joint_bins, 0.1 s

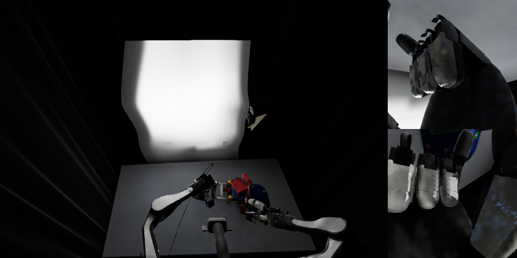R joints -57 -31 38 143 32 -47, 377 -277 137, 91 33 -23, 5 47 88, 25, tips 30 101 75, 33 49 80, 25 75 10, 40 75 -2, 55 74 -17. L joints 12 -108 98 -157 -88 103, 487 -56 92, 63 -58 -51, 8 70 -70, 35, tips 34 -104 70, 35 -42 73, 16 -73 11, 31 -72 -3, 44 -72 -18. Camera -56 55 1193, 70 -2 -71, -4 -100 -2

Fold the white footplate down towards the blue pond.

128 128 128 128 128 128 83 128 128 128 128 128 128 128 128 128 128 128 128 128 128 128 128 128 128 128 128 128 86 128 128 128 128 128 128 128 128 128 128 128 128 128 128 128
